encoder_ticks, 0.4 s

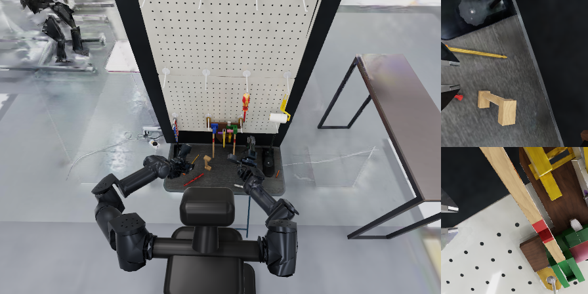R joints -30 -17 48 -60 18 16 -48, 656 -201 249, 96 -14 24, -28 -46 84, 18. L joints -48 43 -68 -91 80 41 25, 533 144 148, 54 -27 -80, -43 -90 1, 21. Camera -149 -43 1369, 55 1 -83, 3 -100 1
1701,1859,2600,1368,2249,2230,1506,18,1497,2535,1277,1018,2961,2515,2331,21

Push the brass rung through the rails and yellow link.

1701,1859,2600,1368,2249,2230,1506,19,1439,2478,1231,1182,2935,2610,2233,28
